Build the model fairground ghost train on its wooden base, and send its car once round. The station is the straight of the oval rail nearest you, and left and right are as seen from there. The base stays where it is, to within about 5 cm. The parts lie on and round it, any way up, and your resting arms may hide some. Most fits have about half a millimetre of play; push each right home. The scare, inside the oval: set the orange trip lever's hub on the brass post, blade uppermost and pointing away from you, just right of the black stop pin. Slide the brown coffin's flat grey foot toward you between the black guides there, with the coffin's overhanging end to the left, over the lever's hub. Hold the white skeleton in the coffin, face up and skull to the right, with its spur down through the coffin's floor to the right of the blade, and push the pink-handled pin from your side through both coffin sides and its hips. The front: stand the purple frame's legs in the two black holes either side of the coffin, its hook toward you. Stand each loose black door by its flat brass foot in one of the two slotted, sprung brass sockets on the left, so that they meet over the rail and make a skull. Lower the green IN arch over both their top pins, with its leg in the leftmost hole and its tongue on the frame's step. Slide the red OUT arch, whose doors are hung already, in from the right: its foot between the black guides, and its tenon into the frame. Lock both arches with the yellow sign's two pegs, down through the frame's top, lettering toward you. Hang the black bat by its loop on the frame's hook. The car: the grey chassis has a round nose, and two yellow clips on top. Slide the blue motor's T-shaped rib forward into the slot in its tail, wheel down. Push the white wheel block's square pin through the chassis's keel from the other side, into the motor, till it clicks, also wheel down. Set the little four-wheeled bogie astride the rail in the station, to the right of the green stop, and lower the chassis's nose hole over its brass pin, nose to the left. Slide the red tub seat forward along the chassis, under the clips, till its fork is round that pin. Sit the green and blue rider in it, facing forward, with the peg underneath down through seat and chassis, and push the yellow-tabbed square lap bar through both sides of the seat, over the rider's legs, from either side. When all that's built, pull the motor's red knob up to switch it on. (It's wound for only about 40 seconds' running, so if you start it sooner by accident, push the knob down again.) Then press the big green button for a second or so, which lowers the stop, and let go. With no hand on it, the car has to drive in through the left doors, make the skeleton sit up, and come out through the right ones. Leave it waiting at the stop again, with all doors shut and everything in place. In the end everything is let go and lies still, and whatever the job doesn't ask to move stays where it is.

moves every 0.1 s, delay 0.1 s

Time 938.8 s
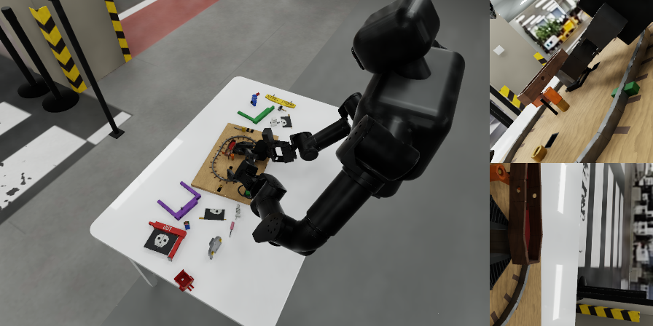C550 R490758493409525534535500594022e614689475 L489745465459533585448568448099e537678342

R504499498
R506499498e504499509
R505499498e503499510
hold
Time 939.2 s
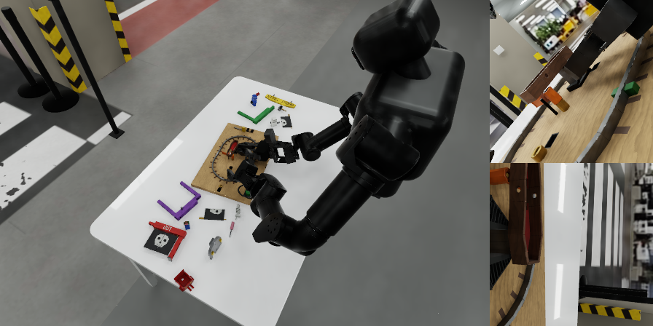C550 R492758492409525534535501593022e616690476 L489745465459533585448568448099e537678342

hold
hold
hold
R500500500500499500514
R500500500500499500510
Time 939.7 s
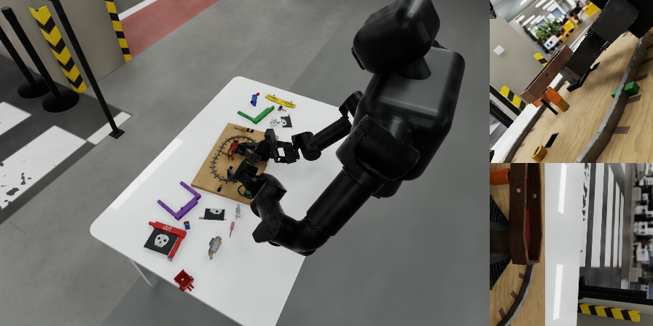C550 R492758492409525534535500594022e616689478 L489745465459533585448568448099e537678342

R500500500500500500508
hold
hold
hold
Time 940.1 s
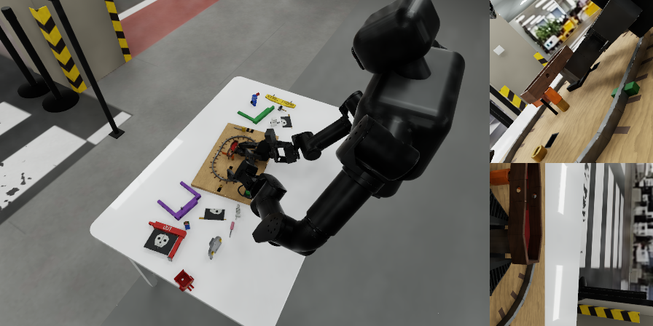C550 R492758492409525534535500594031e617689478 L489745465459533585448568448099e537678341

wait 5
R506498498 L500497492499498497460
R512497495 L500494485499495494460
R521495493 L498491476498491490460
R525493490 L498491472498489487460
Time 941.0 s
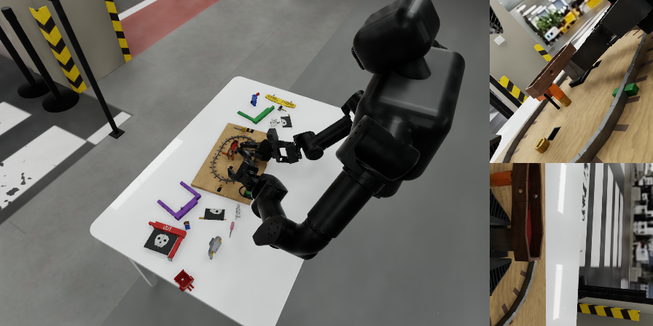C550 R496757491409524534535500594031e622689480 L490744459457539581458571443065e537676336

R524493499 L498490472498489486463
R520493508 L499492473498488486473
R512496510 L499492474499488487484
R504499504 L500494475498488487494
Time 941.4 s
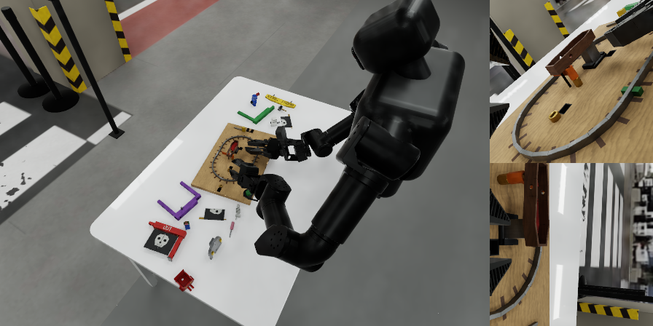C550 R504754493409524534535500594031e630689485 L490741448453550572483575436030e538671327

L498495476498488486500
L498494477499488486500
L498496476498488486500
L499497477498488486500
